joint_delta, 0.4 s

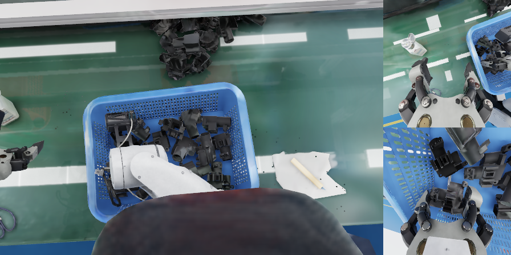R joints -60 -103 36 -79 -78 51 84, 326 156 63, 18 23 -96, 12 -97 -21, 81. L joints 70 19 -42 -129 -3 11 -7, 363 363 216, 64 -18 -75, -27 -96 0, 82. Camera 178 8 1004, 24 -1 -97, -5 -100 0

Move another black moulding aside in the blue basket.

R504570476385505459536460 L500500500500500500500502
